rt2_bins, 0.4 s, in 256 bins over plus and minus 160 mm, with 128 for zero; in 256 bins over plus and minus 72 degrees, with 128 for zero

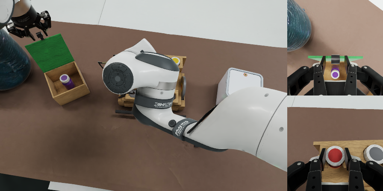R 613 104 191, 70 2 -71, 2 -100 0, 38. L 625 468 244, 21 16 -97, 59 -81 0, 45. Camera 181 24 777, 42 4 -91, 13 -99 1

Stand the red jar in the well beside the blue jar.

0 131 128 131 128 139 128 254 128 128 128 128 128 128 127
